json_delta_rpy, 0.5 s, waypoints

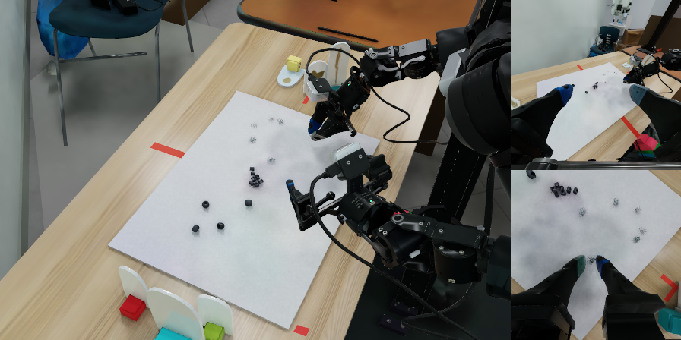R 301 -148 43, 49 40 -77, 64 -77 0, 16. L 215 114 220, 80 -57 -20, -57 -82 8, 95. Camera 58 711 870, 28 -63 -73, -91 -40 0

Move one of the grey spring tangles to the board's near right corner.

{"right": {"position": {"x": -52.4, "y": 9.4, "z": -17.3}, "rotation": {"roll": 0.6, "pitch": -0.4, "yaw": 2.2}, "grip": 0.00}}
